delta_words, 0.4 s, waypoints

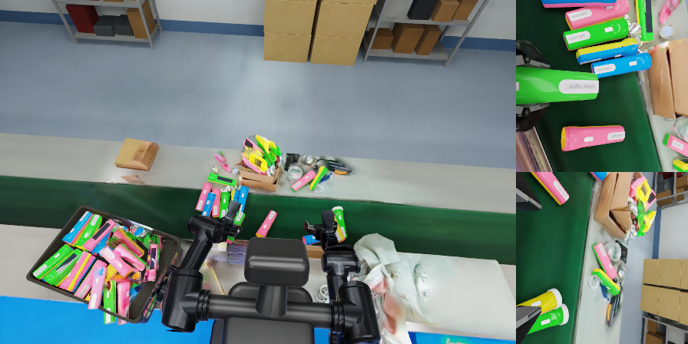R 302 1217 565, -6 58 81, 100 -2 8, 107. L -91 1278 559, 19 87 45, 92 0 -39, 43. Camera 1388, 1 82 57, 100 -2 0

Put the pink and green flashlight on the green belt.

L right 40 down 2 away 37 cw 3 close 43
